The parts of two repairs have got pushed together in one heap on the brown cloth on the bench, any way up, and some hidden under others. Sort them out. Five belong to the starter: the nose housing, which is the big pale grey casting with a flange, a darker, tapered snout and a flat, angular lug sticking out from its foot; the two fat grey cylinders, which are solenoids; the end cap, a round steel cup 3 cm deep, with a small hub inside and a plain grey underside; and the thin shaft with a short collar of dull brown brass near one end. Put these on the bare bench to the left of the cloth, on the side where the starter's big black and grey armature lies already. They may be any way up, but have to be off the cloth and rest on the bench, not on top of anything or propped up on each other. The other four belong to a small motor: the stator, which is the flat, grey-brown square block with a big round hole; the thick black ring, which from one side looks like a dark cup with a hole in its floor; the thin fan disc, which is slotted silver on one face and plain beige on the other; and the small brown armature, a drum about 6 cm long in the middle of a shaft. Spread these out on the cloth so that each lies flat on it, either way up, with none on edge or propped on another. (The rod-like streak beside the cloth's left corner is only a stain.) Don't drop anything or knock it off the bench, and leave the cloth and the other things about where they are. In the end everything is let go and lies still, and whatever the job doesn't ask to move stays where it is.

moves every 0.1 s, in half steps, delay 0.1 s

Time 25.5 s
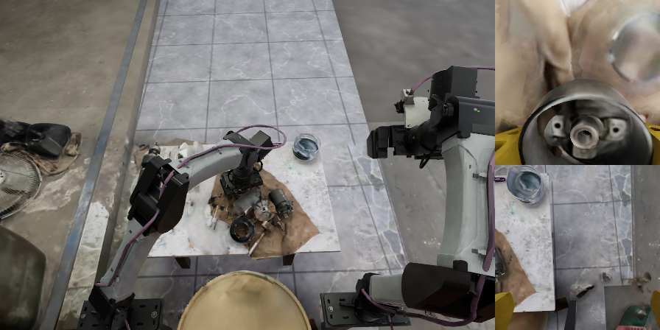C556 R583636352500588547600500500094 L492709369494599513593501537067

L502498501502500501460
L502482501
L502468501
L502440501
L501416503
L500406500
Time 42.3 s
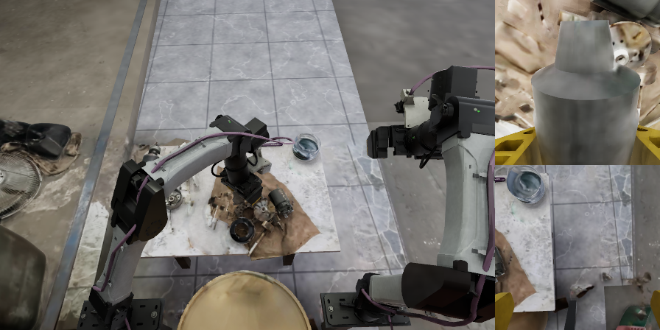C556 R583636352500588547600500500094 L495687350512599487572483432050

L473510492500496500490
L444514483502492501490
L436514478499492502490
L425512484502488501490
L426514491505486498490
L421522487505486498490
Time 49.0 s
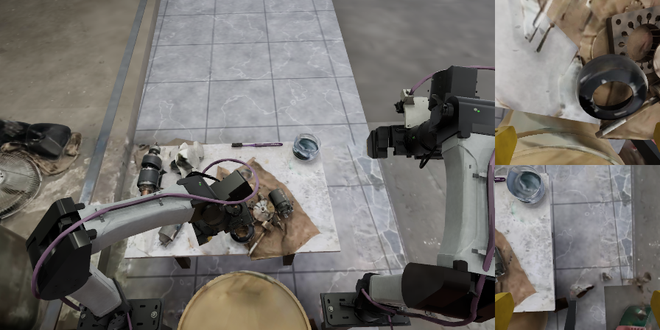C556 R583636352500588547600500500094 L485691328513598517591482538094

L527502508508482501500
L522504508507484503500
L519504507507484503500
L519504507507486503500
L518504505507486503500
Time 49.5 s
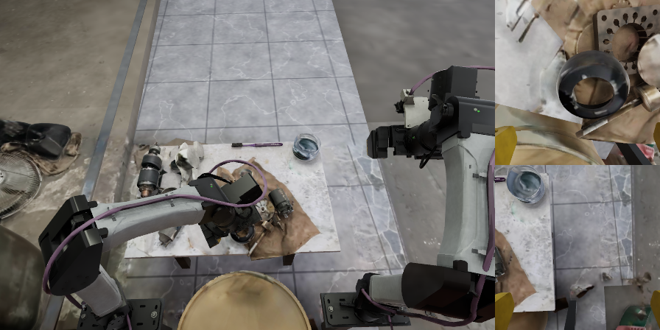C556 R583636352500588547600500500094 L490691328512597519588480544094

L514502508507488503500
L510504508507490503500
L503504508507492505500
L502504507507494505500
L502504507507496505500
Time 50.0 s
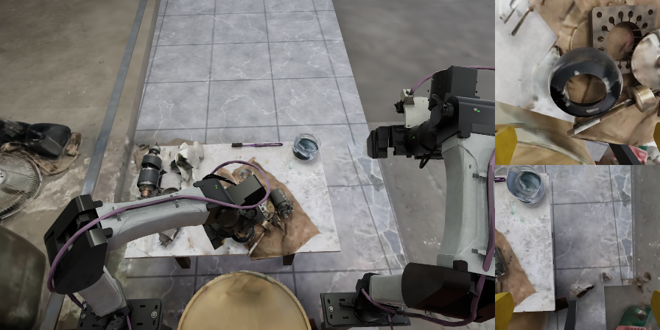C556 R583636352500588547600500500094 L492691328512597520586480547094

L500504504507496505500
L500504504505498504500
L500502504
L500500504
hold
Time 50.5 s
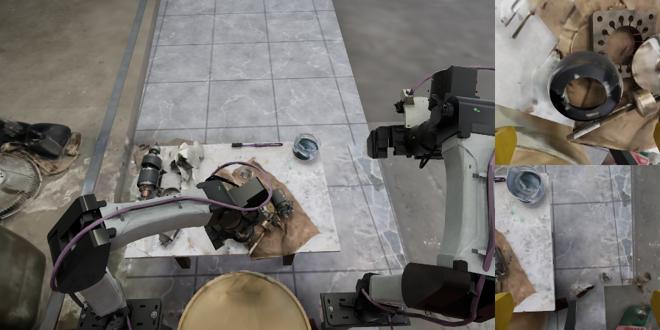C556 R583636352500588547600500500094 L492691329510597523586480548094

hold
hold
hold
L504526506
L507546511
L508560514
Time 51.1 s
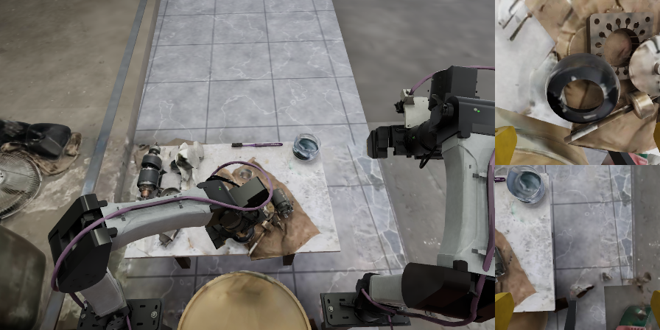C556 R583636352500588547600500500094 L493693330511597524585479548094

L501560509500500500500
L498552506
L497542507
L497536507
L493534508
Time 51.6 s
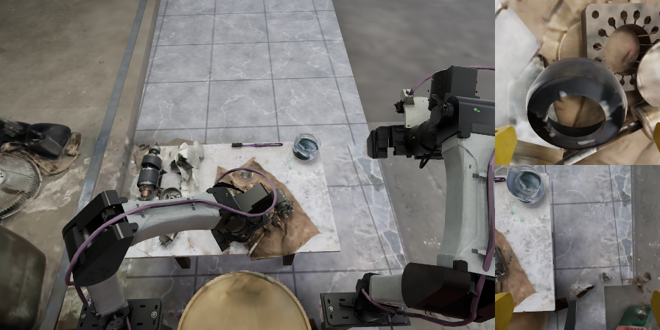C556 R583636352500588547600500500094 L495701331512596524585478548094

L490532505
L487532506
L486532503
L484532503
L482526502
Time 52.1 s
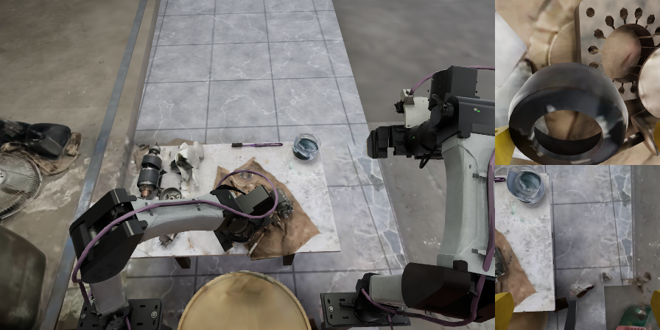C556 R583636352500588547600500500094 L496704332512596525585477548094

L483520500
L483516500
L481516499496502505500
L481516499496502505500
L482516497496502505500
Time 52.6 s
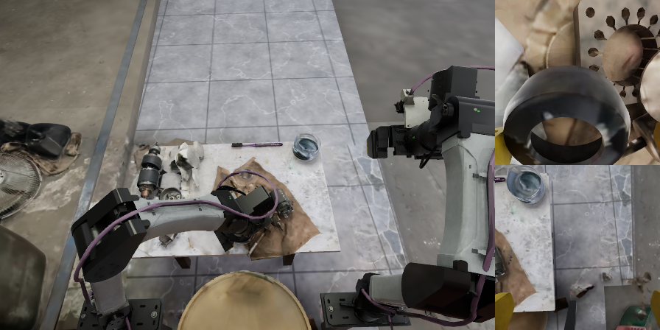C556 R583636352500588547600500500094 L496705333512596525585477548094

L484514496
L491510495
L497504497
hold
hold
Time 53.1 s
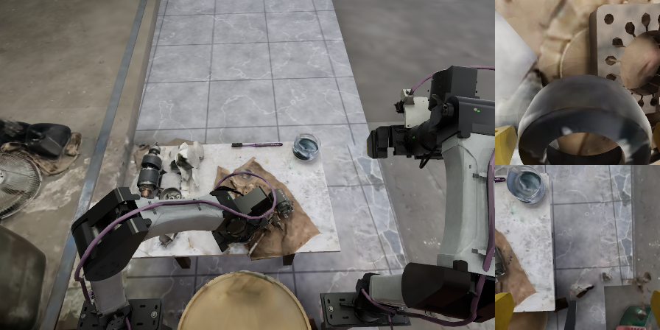C556 R583636352500588547600500500094 L494707333510597524586479547094

hold
L501500498498500499460
L501500498500500500460
L500500500500500500460
L500498500500500500460
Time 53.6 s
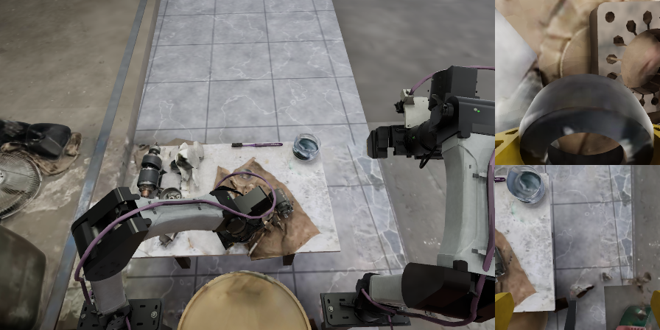C556 R583636352500588547600500500094 L494707332511597523586479547070

L500498500500500500460
L500498500500500500460
L500484500
L500468500
L500440500
L504414501
L509396505504500495490
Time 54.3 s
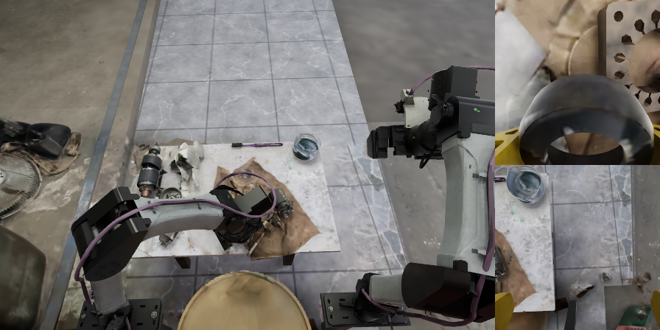C556 R583636352500588547600500500094 L493705332508597521586483548070

L507388505505500493490
L502416501
L496446499
L494468498
L498472499
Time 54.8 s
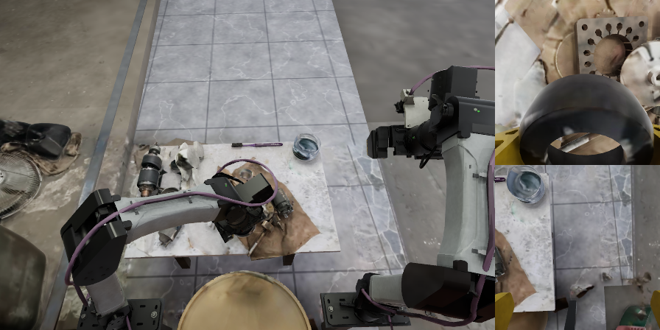C556 R583636352500588547600500500094 L494694332509597522586481547070

L503470503
L505470504504500495490
L507470505504500495490
L507474505505500493490
L505484504
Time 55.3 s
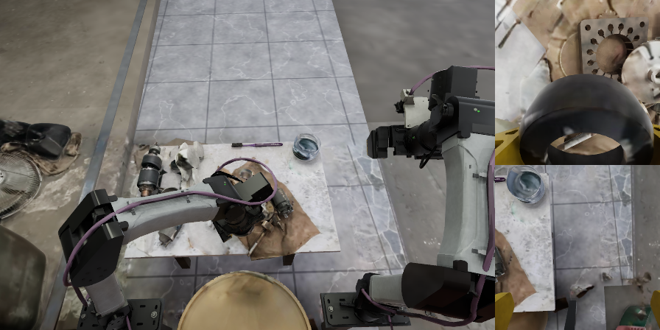C556 R583636352500588547600500500094 L494691332510597523586480547070

L500496500
hold
L500504500
L500504500
L500506500
L500504500
L500504500
L500504500
L500504500
L500504500
L500504500
L500504500
L500504500
L500504500
L498504499
L498504499
L484506526494500504490
L469506553491500507490
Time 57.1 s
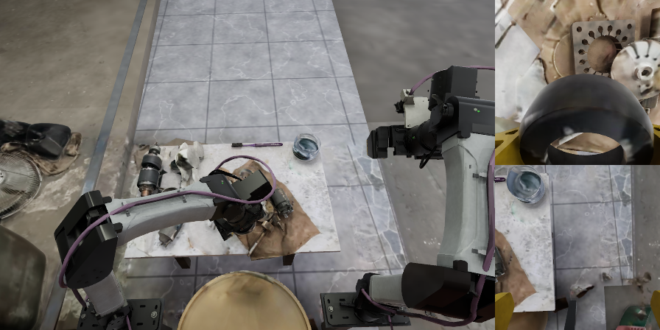C556 R583636352500588547600500500094 L494690333512596524586478547070

L466506562489500507490
L466502566486502508490
L470498561482506508490
L470498563480506507490
L462504567479506509490
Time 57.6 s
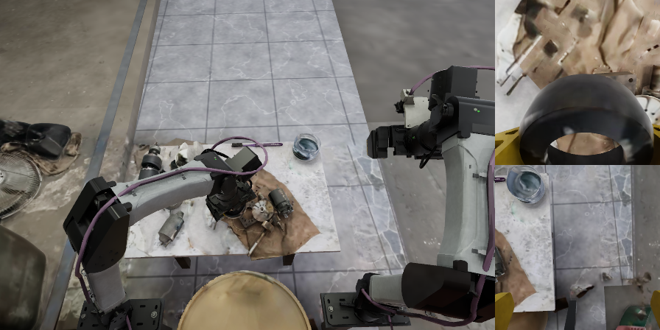C556 R583636352500588547600500500094 L487691349507598519585484551070

L457510563477508510490
L458514559474508512490
L469536535475508510490
L481554512478508509490
L489562489478506509490
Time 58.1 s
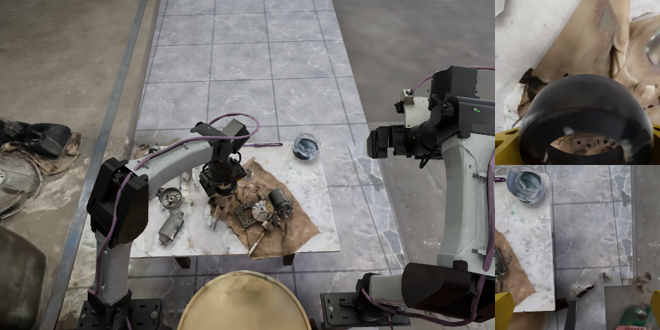C556 R583636352500588547600500500094 L480695363502600510585493552070

L496558488481506506490
L500538489486504503490
L500530494491502501490
L500526496494500500490
L500532496494500500490
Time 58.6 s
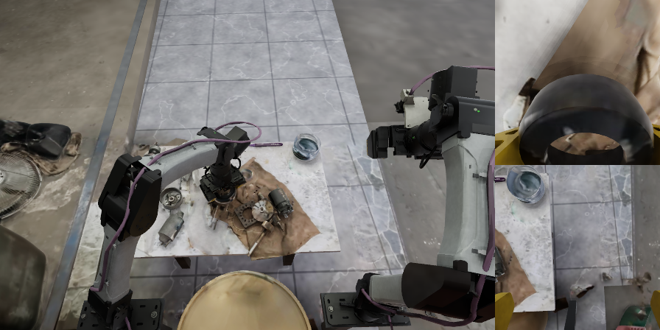C556 R583636352500588547600500500094 L480702362499600504587499550070

L498536493493500502490
L497536492491500501490
L497534492493500502490
L497532492494500500490
L497532492494500500490
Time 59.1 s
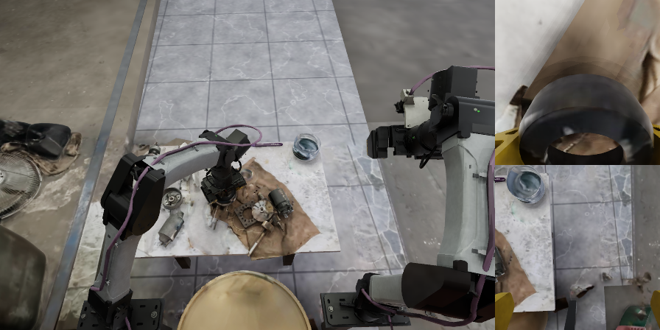C556 R583636352500588547600500500094 L480706362499600504587499550070

L497526492494500500490
L498520493494500500490
L497516492493500502490
L497514492493498502490
L497514490491498501490
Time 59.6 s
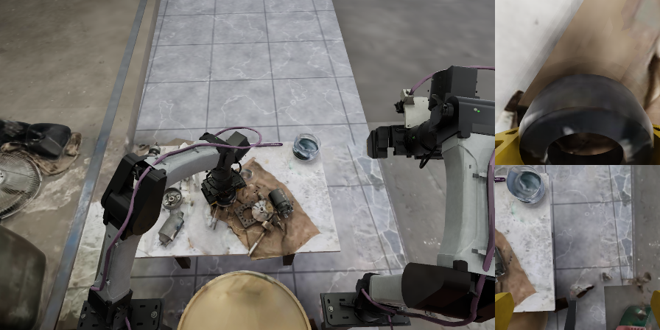C556 R583636352500588547600500500094 L480708362499600504587499550070

L497514492493498502490
L498512493494498500490
L498504495
L498504495
L498504495
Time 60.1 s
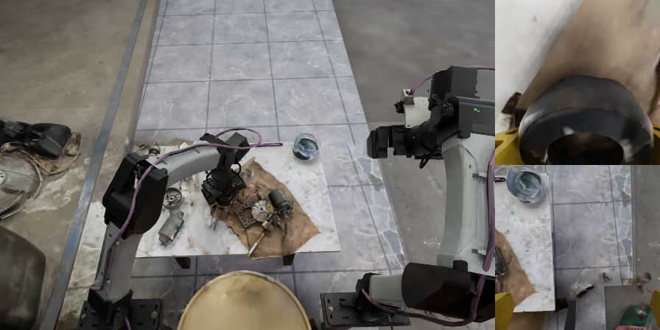C556 R583636352500588547600500500094 L480709362500600502587499550070

L498504495
L498504495
L497504497497500501522
L497504497497500501522
L497504497497500501520
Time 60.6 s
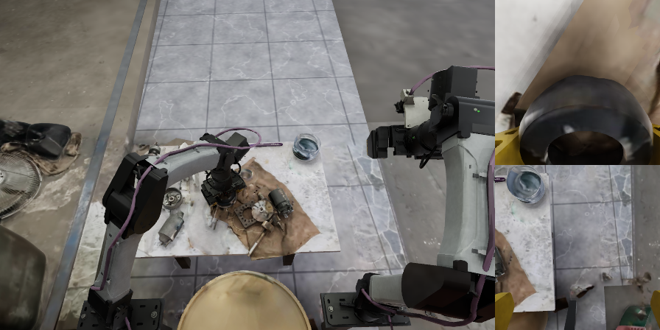C556 R583636352500588547600500500094 L480710362499600501587500550090

hold
L501494503
L501494503
R475516497499498497500 L501472503
R451534494495498496500 L502454501
R439542492496498494500 L501440503
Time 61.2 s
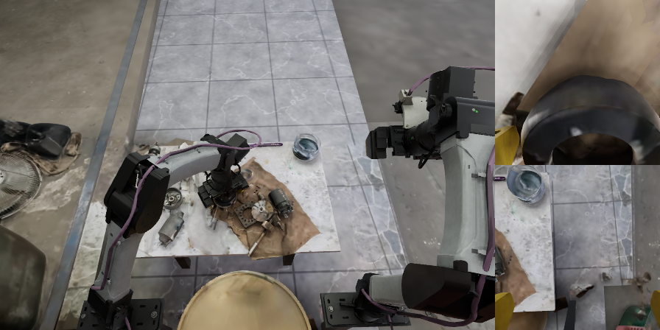C556 R579639352499589545600499503094 L479709361498600499587502550091

R439540492497502492500 L497426501505502498500
R444536496499506491500 L491416496508502497500
R441540497500508489500 L485404494510504495500
R458532499501510492500 L487410499513504494500
R460532500499510491500 L472418494513506494500
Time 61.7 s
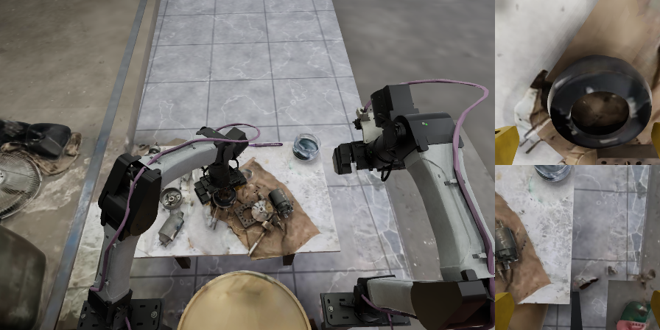C556 R563648349500592539599495510094 L477699359499600499587502550091

R455532500499510491500 L457426488515508495500
R443542498498506489500 L444428479515508495500
R454540498495506490500 L453440484514508497500
R457544501495508490500 L454444487517510496500
R454544502496508488500 L451450483517512496500
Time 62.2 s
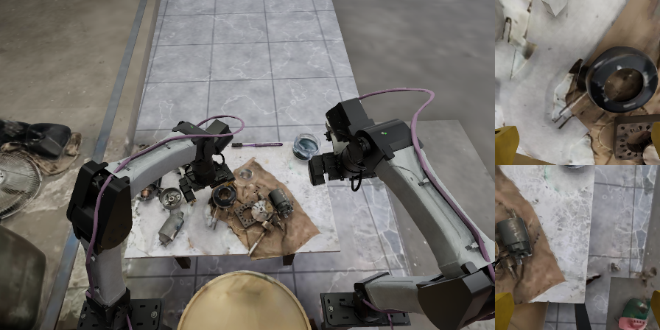C556 R552655348504593537599491512094 L469689356502600504588497548091

R442552500494506487500 L438448477519512496500
R453544499493506489500 L452450490519510494500
R457544501493508489500 L455448494521510495500
R453544499494506487500 L452452490520512497500
R442550495494504487500 L443452481520512497500
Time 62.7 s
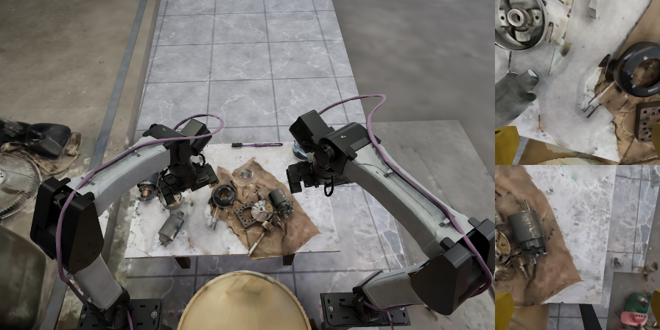C556 R540663347508594532598486515094 L458682350504600508590493544091

R452542497495504490500 L453454489520510497500
R453540499495504490500 L455454489520510497500
R451540501496504488500 L456458487518512498500
R439544498494502487500 L447460482515512499500
R449534500497502490500 L458464486513510499500
